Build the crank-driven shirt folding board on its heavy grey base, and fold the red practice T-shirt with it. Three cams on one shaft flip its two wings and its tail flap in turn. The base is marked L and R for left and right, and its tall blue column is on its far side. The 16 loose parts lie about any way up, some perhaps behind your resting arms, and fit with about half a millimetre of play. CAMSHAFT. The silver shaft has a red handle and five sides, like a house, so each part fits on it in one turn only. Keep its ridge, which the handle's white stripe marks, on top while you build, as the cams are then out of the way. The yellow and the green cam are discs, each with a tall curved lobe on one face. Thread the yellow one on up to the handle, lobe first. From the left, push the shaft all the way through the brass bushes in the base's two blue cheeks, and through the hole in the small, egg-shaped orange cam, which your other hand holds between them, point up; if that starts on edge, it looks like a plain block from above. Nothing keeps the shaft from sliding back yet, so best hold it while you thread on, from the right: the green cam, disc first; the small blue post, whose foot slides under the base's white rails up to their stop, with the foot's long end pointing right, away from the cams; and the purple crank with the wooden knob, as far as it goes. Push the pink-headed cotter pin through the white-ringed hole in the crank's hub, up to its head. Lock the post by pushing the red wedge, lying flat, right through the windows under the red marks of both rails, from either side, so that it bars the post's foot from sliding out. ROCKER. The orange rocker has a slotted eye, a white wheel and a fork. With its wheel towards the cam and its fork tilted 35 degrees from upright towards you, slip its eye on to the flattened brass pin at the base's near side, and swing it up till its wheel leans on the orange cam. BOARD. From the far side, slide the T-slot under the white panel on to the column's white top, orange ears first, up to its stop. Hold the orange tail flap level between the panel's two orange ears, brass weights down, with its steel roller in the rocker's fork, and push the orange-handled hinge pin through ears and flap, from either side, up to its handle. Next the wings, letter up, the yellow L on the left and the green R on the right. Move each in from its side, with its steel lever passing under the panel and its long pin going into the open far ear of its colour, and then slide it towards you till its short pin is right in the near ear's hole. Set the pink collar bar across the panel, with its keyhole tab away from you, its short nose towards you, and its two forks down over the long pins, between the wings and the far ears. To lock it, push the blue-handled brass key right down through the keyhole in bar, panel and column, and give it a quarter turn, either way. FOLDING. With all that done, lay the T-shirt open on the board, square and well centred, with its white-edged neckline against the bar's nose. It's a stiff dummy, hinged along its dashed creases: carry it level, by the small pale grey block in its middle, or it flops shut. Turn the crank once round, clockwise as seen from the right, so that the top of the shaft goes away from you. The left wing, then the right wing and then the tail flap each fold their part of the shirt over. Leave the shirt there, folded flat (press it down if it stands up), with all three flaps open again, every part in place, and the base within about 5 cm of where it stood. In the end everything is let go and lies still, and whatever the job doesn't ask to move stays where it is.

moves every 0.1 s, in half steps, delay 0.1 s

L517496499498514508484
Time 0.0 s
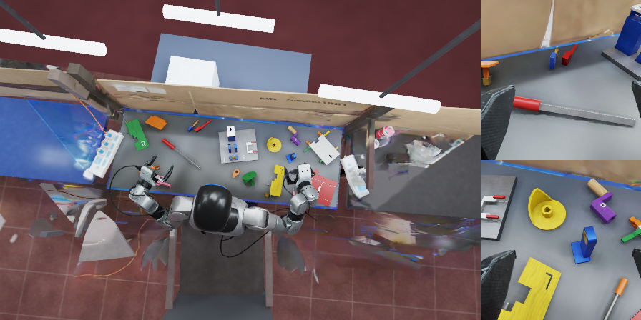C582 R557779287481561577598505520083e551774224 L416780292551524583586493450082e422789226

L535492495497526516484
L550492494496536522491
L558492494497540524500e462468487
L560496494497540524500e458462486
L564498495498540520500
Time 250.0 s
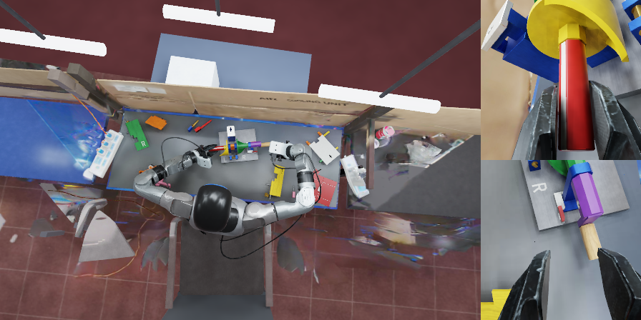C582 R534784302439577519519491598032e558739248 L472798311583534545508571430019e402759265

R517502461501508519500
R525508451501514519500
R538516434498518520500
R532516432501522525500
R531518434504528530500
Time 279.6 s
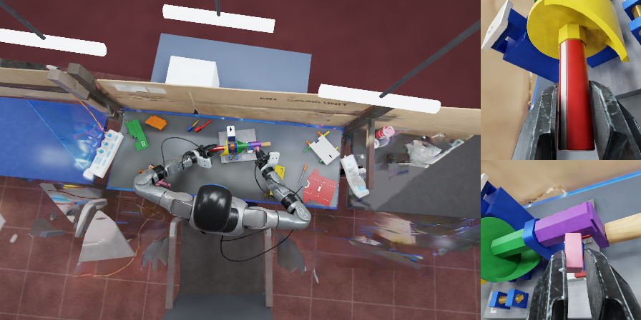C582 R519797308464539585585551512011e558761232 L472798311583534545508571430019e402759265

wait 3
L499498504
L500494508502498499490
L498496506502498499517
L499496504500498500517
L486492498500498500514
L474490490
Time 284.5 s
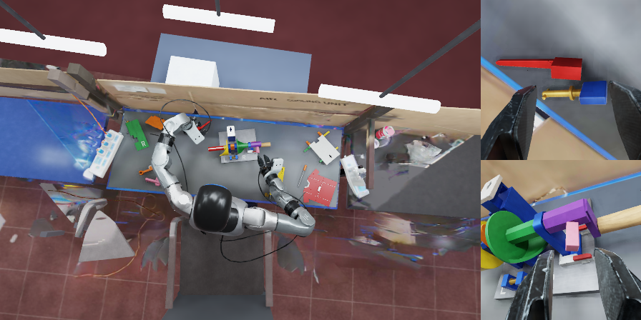C582 R522792300464537586585550514026e560752227 L445802333513599508420516442049e422752288

R500506494 L499488512503496497500
R499504496 L501488511505496497500
R499502498 L503486511505496497500
L503486511505496497500
L503488511503496497500
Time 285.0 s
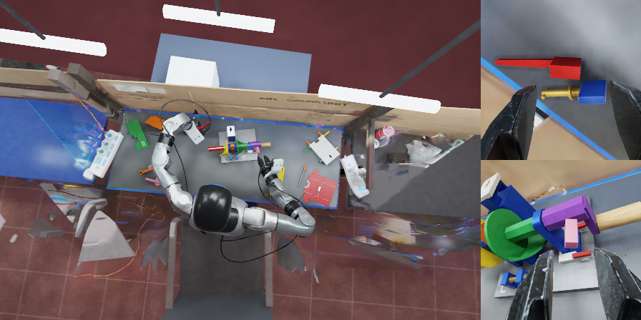C582 R522793300464538585585551513026e560752227 L445802333513599508420515442049e422752288

L503488511503496497500
L503488511505496497500
L503488511505496497500
L503488511505496497500
L501488513505496497500
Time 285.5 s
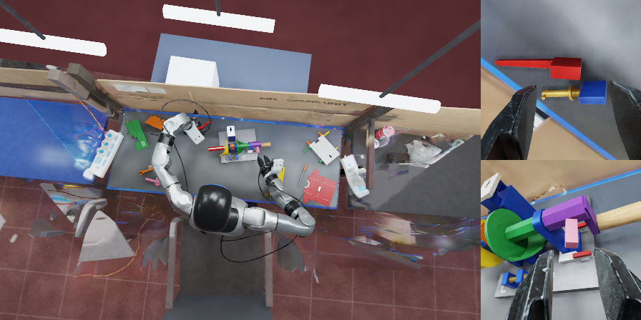C582 R522793300464538585585551513026e560751227 L445802333513599508420515442049e422752288

L501488511505496497500
L501488513505496497500
L503488511505496497500
L501488513503496497500
L501488511505496497500
L501488513505496497500
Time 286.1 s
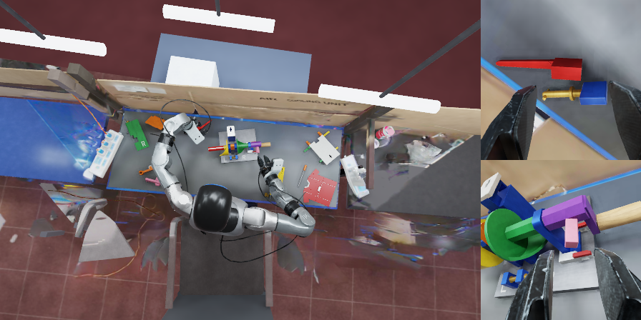C582 R522793300464538585585551513026e560751227 L445802333513599508420515441049e422752288

L501488511505496497500
L501490511503496497500
L501488511503496497500
L501488511503496497500
L503488511505496497500
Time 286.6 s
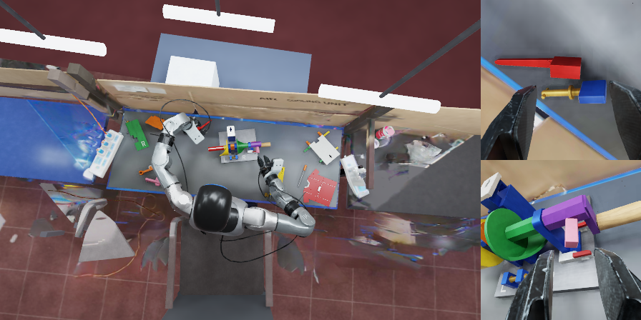C582 R522793300464538585585551513026e560751227 L445802333513599508420515442049e422752288

L505488512505496497500
L503488511506496495500
L501488511505496497500
L503488511505496497500
L501490511503496497500
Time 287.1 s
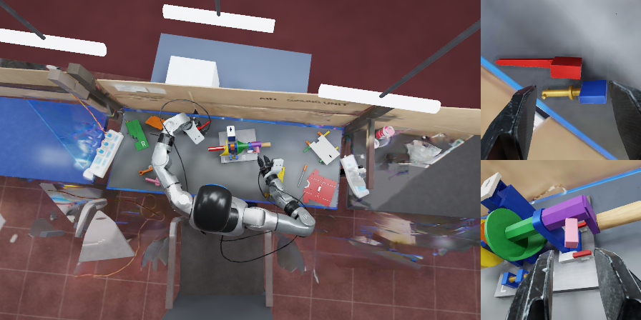C582 R522793300464538585585551513026e560751227 L445802333513599508420516442049e422751288

L501488511503496497500
L501488511503496497500
L501488511505496497500
L503488511505496497500
L503488511505496497500
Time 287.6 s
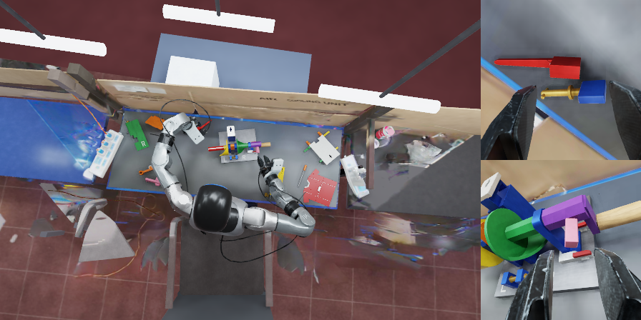C582 R522793300464538585585551513026e560751227 L445802333513599508420515442049e422752288

L501488511505494497500
L503488511505496497500
L501488511503496497500
L501490511503496497500
L501488511503496497500
